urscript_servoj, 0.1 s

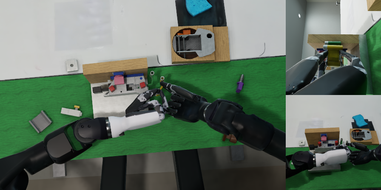R joints -52 -40 58 -8 156 -2 -55, 480 -44 98, 56 83 0, 1 0 -100, 23, tips 6 96 172, 8 139 186, -6 94 121, -25 98 124, -43 98 120. L joints -52 35 -66 -5 122 0 21, 456 -32 123, 90 -37 -24, -39 -92 -3, 6, tips 5 122 161, 5 155 166, 14 113 108, 34 116 106, 51 119 104. Camera 306 23 1218, 13 -1 -99, -5 -100 0
servoj([-0.9025, -0.7060, 1.0104, -0.1364, 2.7180, -0.0308, -0.9561]) # right
rq_move(190) # right
set_thumb([0.006, 0.096, 0.172]) # right
set_index([0.008, 0.139, 0.186]) # right
set_middle([-0.006, 0.094, 0.121]) # right
set_ring([-0.025, 0.098, 0.124]) # right
set_little([-0.043, 0.098, 0.120]) # right
servoj([-0.9009, 0.6168, -1.1448, -0.0825, 2.1369, 0.0027, 0.3667]) # left
rq_move(238) # left
set_thumb([0.005, 0.122, 0.161]) # left
set_index([0.005, 0.155, 0.166]) # left
set_middle([0.014, 0.113, 0.108]) # left
set_ring([0.034, 0.116, 0.106]) # left
set_little([0.051, 0.119, 0.104]) # left

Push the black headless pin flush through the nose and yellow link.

rq_move(254) # right
set_thumb([0.007, 0.096, 0.172]) # right
servoj([-0.8742, 0.6087, -1.1299, -0.0590, 2.1317, 0.0654, 0.3968]) # left
rq_move(255) # left
set_thumb([0.005, 0.121, 0.161]) # left
